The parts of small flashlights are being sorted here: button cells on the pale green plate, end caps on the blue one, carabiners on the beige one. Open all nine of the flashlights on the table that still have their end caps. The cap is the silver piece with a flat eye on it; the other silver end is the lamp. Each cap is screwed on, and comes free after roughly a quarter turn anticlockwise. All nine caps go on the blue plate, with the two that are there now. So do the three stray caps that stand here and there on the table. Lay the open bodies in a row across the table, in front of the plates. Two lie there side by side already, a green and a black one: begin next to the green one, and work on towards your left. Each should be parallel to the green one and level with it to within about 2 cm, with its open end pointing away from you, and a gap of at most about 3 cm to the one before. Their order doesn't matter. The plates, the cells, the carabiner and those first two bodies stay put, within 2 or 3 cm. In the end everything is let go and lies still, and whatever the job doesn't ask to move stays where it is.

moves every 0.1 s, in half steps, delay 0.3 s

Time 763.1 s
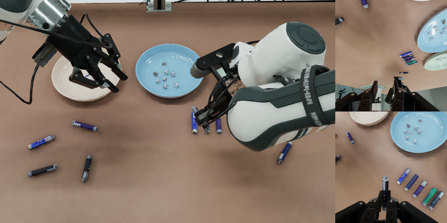C557 R521687364461590517572518567012e609557290 L479668374567568470550489586035e388567300

R437508514534460513490 L542518501531532475500
R442510512532462511490 L546522500531532475500
R444508510532464509490 L550528498531530475500
R458508513524476507490 L554534494527526477500
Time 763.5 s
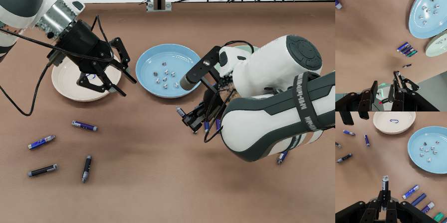C557 R514687364453586521557511581012e610560294 L483669373569565468561472574035e388569302

R470506511514486506490 L554536494523520481500
R480504509508492504490 L544528498514514486500
R484502509506494504490 L538524499508508492500
R486502510506494504490 L534520501504504496500
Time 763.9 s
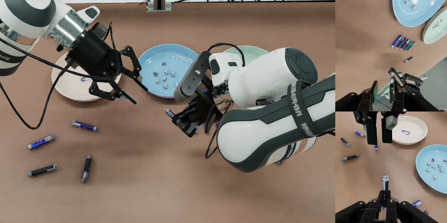C557 R508688364447581524544502590012e610563300 L490674370572561467567452557035e389572305

R486504508506496502490 L532518503
R486504506506496502490 L532516501
R486506506506496502490 L528514503
R486506506506496502490 L526512503
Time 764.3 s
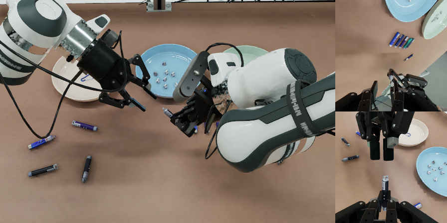C557 R508687365447581524543502590012e611564301 L494678369573560466567449553035e391575307

R486506506506496502490 L524512505
R486506506506496502490 L524514505
R486506506506496502490 L524514503
R488506506 L522512505
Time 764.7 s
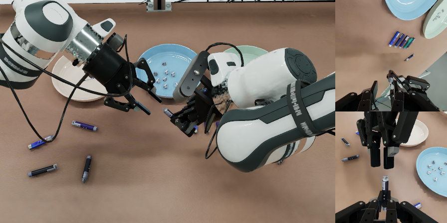C557 R508687365446581524543502590012e611564301 L497679368572560466567448553035e392576307

R492506504 L518508505
R494504504 L514504506
R496502504 L512502508
R498498502 L512502508
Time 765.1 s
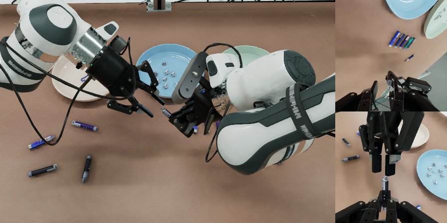C557 R507688365445580524541500591012e610565302 L498681367572560466567449553035e393577308

L512502508
L512502508
L512502508
L510504506
L508504504
L504504502
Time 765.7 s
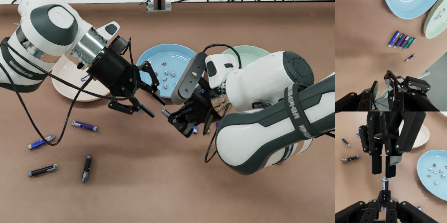C557 R506688365445580524541500591012e610566302 L499681367573560466567448553035e393577308

hold
hold
hold
hold
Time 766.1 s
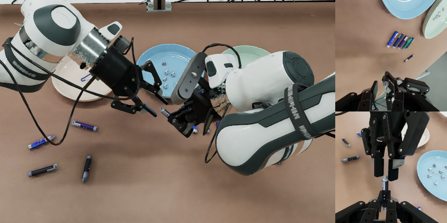C557 R506688365445580525541500591012e610566302 L500681368573560466567448553035e394578308

L498500502500500500464
L498500502500500500464
L498500500500500500466
L498500500500500500481
hold
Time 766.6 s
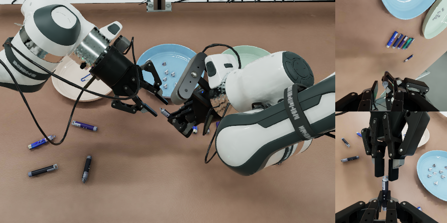C557 R506688365445580525541500591012e610566302 L500681368573560467567448553026e394578308

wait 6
L498500500469474515497
L498500500437448530497
L496498498410426543497
R498498496 L494498498396416548497
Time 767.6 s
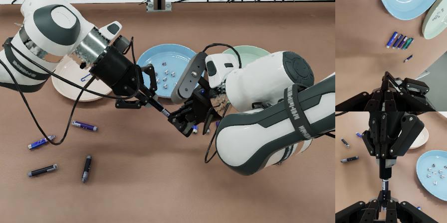C557 R506688366445580525541500591012e610566302 L500681368573559467566449554003e394578308

R496498498 L494496498392412550497
R496498498 L492494500390410552497
R496498498 L492494498390410552497
R496498496 L492494498390410552497
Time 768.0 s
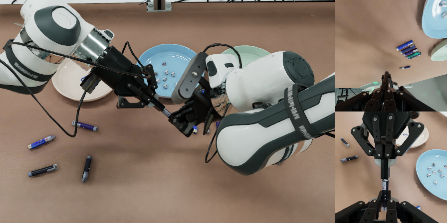C557 R507688366446580525542500591013e610566302 L500682368573559467548490587003e395578307

R494498496 L490492498392410550497
R494496496 L490492498392410550497
R494496496 L488492498392410550497
R494496494 L488492496392410550497
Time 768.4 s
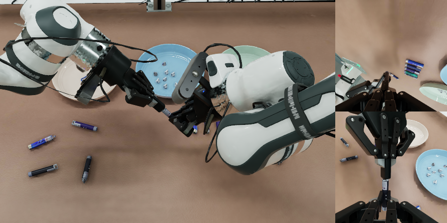C557 R507688366446580525542500591012e610566302 L501682369573560466494555583003e398578306

R492496494 L488492496425436535497
R492496494 L488492496457462521497
R492496494 L490494494480480511497
R492496494 L490494494488488506497
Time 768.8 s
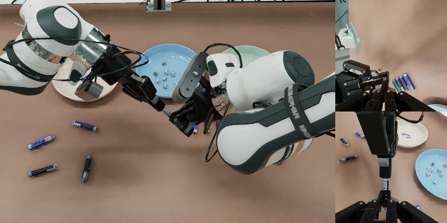C557 R507689366446580525542500591012e610566302 L501682369573560466451580534003e400577305

R492496494 L490494494492492506497
R492496494 L490494494494492504497
R494496494 L492494496496494504497
R494496496 L492494496496494504497
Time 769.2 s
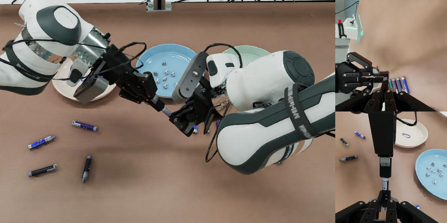C557 R507689366446580525542500591012e610566302 L500682369573559466446580526003e400577304

R494496496 L492494496496494504497
R494496496 L492494496496494504497
R496498496 L488490500496494504497
R500500494 L482486501496494504497
R502502492 L474478505496494504497
R506506490 L468472509496494504497
R512512488 L460466513496494504497
R519518485 L451462514496494504497
R520518491490510500490 L447460524504498502497
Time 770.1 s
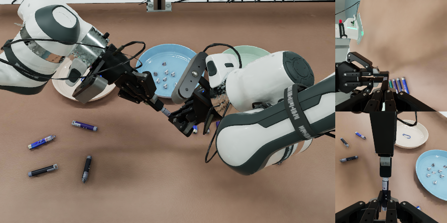C557 R507688366445580525542500591012e610566302 L500681369573559466446581525003e400576304

R524516505482522499490 L447460524508506498497
R525510521474534497490 L457472531520516495497
R527510529468542495490 L469484539528524493497
R525502535466546493490 L480498551536530493497
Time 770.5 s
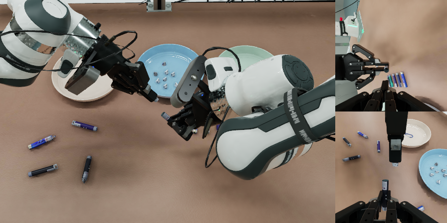C557 R506689363445580524543503590012e609566302 L495676375574560469447580527003e398575303

R523494535466548491490 L488508560538532493497
R523490535466548491490 L496518570540532495497
R523492535466550491490 L499526576542532495497
R525496535468550491490 L501528584542532497497
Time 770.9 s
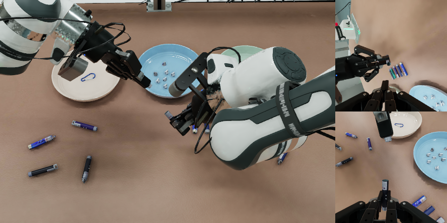C557 R508692366453586521560514578012e605565299 L492672382574561472455576547003e397576305

R525502537468550489490 L501530590544530498497
R525508539470550487490 L503530598546528500497
R525512541471550485490 L502532602548526502497
R523518541475548481490 L504534606548522506497
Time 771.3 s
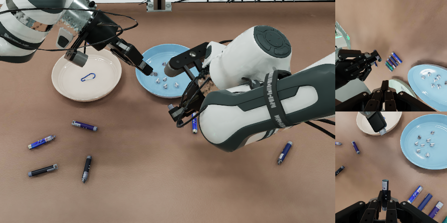C557 R509690369462591517578522559012e600564293 L494674393573564476467564569003e398582309

R521528543477544479490 L506538608546520508497
R517532541483532483490 L505534584536514509497
R515542539485530483490 L505542582534512511497
R515550539485532479490 L505550586538510513497
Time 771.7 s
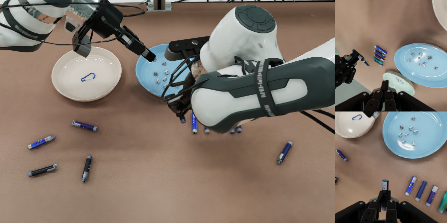C557 R511689372472595512590522537012e596564291 L495677405571568482476547585003e400590313

R517548537487528480490 L503548578534508513497
R513548534487526478490 L501564572535504517497
R511550532487526476490 L500578566535502519497
R513548530487524476490 L496578558533500519497
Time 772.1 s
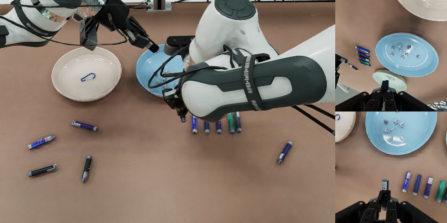C557 R512693374483598507597516518012e591568292 L497682417568573492480528594003e403601316

R511558530491518478490 L495584542529500519497
R511564530493514482490 L491582532525498517497
R511560528494510486490 L487570524521498515497
R513560526496506490490 L483562517514498512497
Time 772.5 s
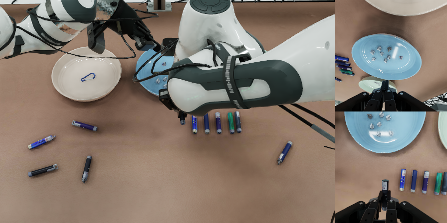C557 R513697374492600503599507507012e587573294 L498691423563577503480513597003e407608317

R513556524498504492490 L482554511508498510497
R515552523498502494490 L480548509504498508497
R515542521 L480536511502500506497
R515538521 L482532511
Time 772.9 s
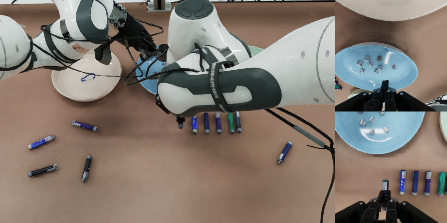C557 R512703375498600500600502502012e583579296 L500701426560579511478502598003e410613317

R513534522 L484526513
R513534522 L486526514
R513534522 L486526514
R513536522 L486522514
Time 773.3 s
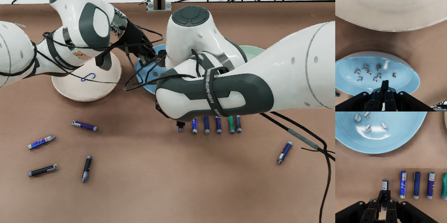C557 R512708375499600499600501502012e581582297 L499706425559580512479502598003e410615317

R511538522 L486516514
R511534524 L486510514
R511528524 L486508512
R509522524 L486506512
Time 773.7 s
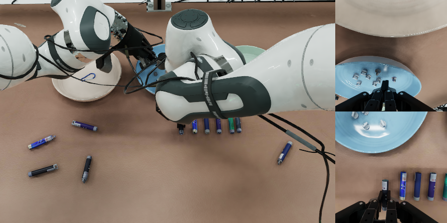C557 R513710375500600499600500502012e581583298 L499708425559580512479502598003e410617317

R509520524 L486506510
R509518522 L488506510
R511518522 L488506510
R511520522 L488506508
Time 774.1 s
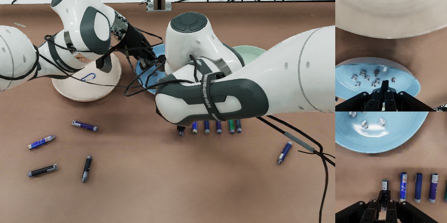C557 R513712375500600499600500502012e580584298 L498708426558580512479501598003e410618317

R511520522 L488506508
R511520522 L488506508
R511520522 L488506508
R511520522 L488506508
R511518520 L488506508
R507514516 L488506508
R504508508 L490506508
L496504504
hold
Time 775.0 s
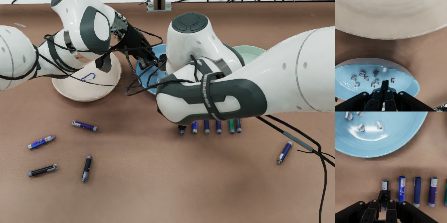C557 R514713377501600500600499501012e580586299 L498709426558581512479500598003e410618317

L504500498
L506498498
L506498498
L504498498
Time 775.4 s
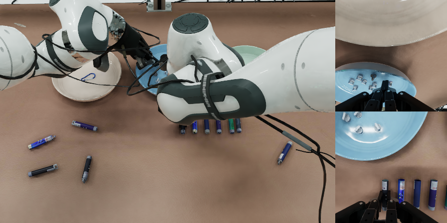C557 R514714378501600500600499501012e580587299 L496709427557581513479500598003e410618318

L504498498
L504500498
R500498500500498502514 L504500498498498500522
R500498500500498502512 L504500498498498500522
R500498498500498500512 L504498498498498500522
L504498498498498500510
R500498496 L504500498
R500498496 L504500498
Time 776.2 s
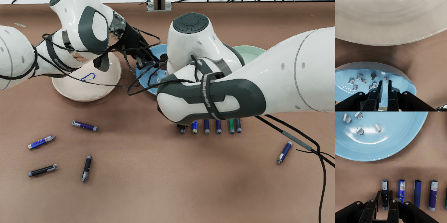C557 R514714378500600500600500501022e580587299 L496709427557581513479499598019e410619318

R500498496 L504500496
R500498496 L504500496
R500498496 L504500496
R502498496 L504500496
R502498496 L504500496
R502462496 L504472498500502500500
R504426496 L502446498502506500500
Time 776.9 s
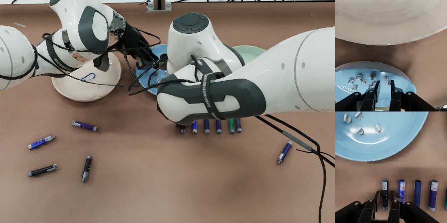C557 R514714378500600500600500501024e580586299 L496709427557581513479500598025e410619318

R528400489498486500500 L500422498506520500500
R557386480498472498500 L498404492510532502500
R587406469496462498500 L492398486512544502500
R611432460496456496500 L489398482514548502500
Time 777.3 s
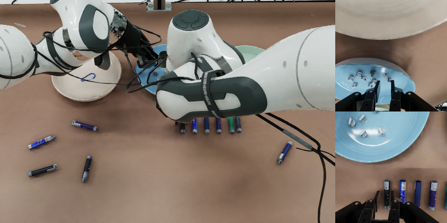C557 R513709379499600501600501503024e582583298 L497705428557581513480498598025e409617318

R600460457496464496500 L487424482510538500500
R594476455498460496500 L483428471512540500500
R588484455498456498500 L481428461514546500500
R586488457500448500500 L474428441516552501500
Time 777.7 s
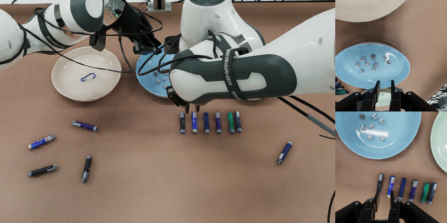C557 R521698379499600501598501520024e587575296 L497693428558581508497492600025e408613318

R587488459500446500500 L463426427516554501500
R585486461500446500500 L451434410516554501500
R581484461500446500500 L444442396514554500500
R575484463500444500500 L438452386514556500500
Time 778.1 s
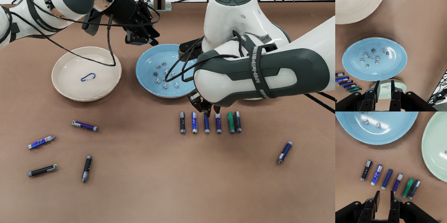C557 R533697376500600499591500543024e593568294 L496683426559580504518483597025e405607318

R573486465502444502500 L436460380514556498500
R569486466502444502500 L434466378516554499500
R569488466502444500500 L432468376516554497500
R567488466502444500500 L432470376516554495500
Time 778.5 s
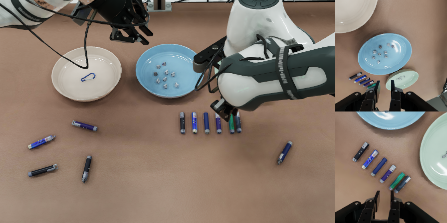C557 R545696373500600499572501569024e600563292 L490674416560580495544472585025e399592315

R563488466502444500500 L432470376516554495500
R561488468502444500500 L432470378518552493500
R559488470502444500500 L432470378518552491500
R559488470502444500500 L432470378518552489500
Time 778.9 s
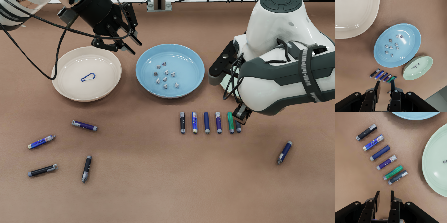C557 R552696371500600499552501585024e605560291 L483671405560579488561465571025e394582311

R557490470502444500500 L432470378516552489500
R557490470502444500500 L436472386516548489500
R555490472502444500500 L442472392514544486500
R555490472502444500500 L457478416510530490500
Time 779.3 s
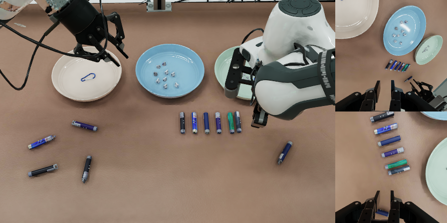C557 R560696369500600499526501597024e609557290 L476668392559578480575456549025e389573305

R553490472502444500500 L470484439506516494500
R553490472502444500500 L481488457502508496500
R551492474502444500500 L489492466500504496500
R549492474504444500500 L491492472500504496500
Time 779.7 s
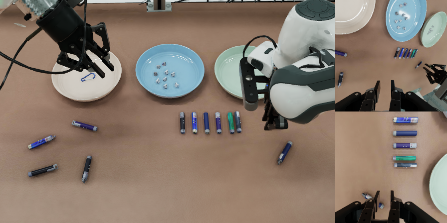C557 R567697367500600499493501600024e613555288 L469665381558577474581449530025e385566300

R549494474504444498500 L491492474500504496500
R549496474504444498500 L491492476
R547496474502444498500 L491492476
R545500474502444500500 L491492476
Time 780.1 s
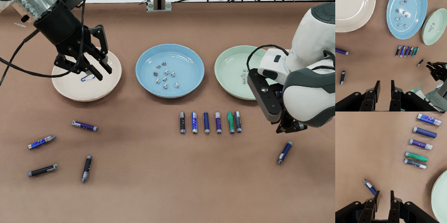C557 R572697366499600499468501595024e615554287 L469665380558578474581449529025e384565299

R541502475502446500500 L491492476
R533500479502462500500 L491492476
R525502481502466500500 L491490476
R519504483502468498500 L493488482
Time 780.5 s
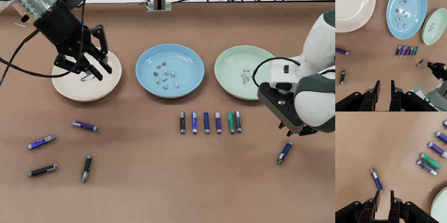C557 R578699364500600499442501581024e617553287 L468665380557578474581449529025e384565299

R515508482504468498500 L496488488
R513506484502474498500 L502490492
R510510486502474500500 L504492494
R510514488502472500500 L506494496
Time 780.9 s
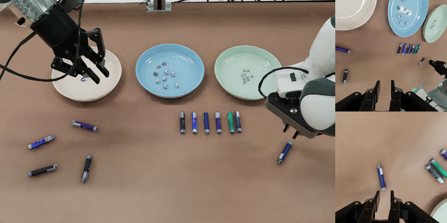C557 R581700363500600499427501568024e618553287 L467665378557578473582449527025e384564297

R510516490502472500500 L506494498
R508516490502480500500 L506494498
R506512490500490500500 L506494498
R506510492 L506494498
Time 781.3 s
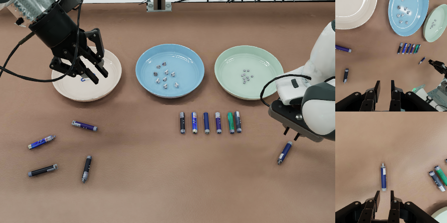C557 R581701363500600500418500557024e619553287 L467665377557578473582449527025e384563297

R506508492 L506494498
R506508494 L506494498
R506508494 L504496498
R506508494
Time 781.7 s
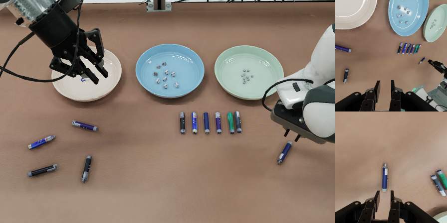C557 R581702362499600500416500554024e619553287 L467665377557578473582449527025e384563297

R506508494
R506508492
R506506494
R504506494
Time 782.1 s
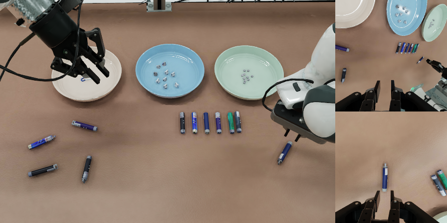C557 R581702362499600500416500554024e619553287 L467664377558577473581448528025e384563297

R502502496
hold
hold
hold
